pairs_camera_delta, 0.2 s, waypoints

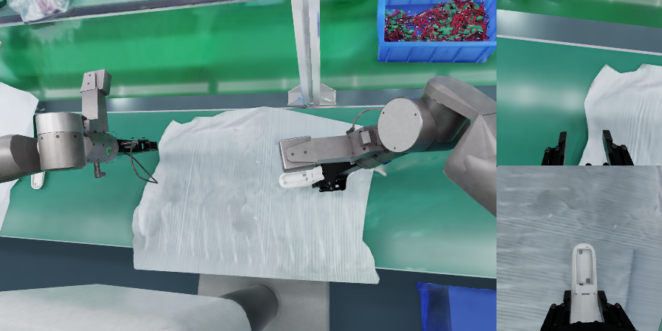R 135 18 626, -30 28 91, -11 -96 26, 34. L -245 -39 741, 19 -3 98, 97 -13 -19, 46. Camera 697, -21 -29 -93

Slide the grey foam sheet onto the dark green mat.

R: position x=+0 y=+0 z=+0 grip=-34 | L: position x=+5 y=+1 z=-2 rotation rx=+0.3 ry=-0.7 rz=+0.2 grip=+1
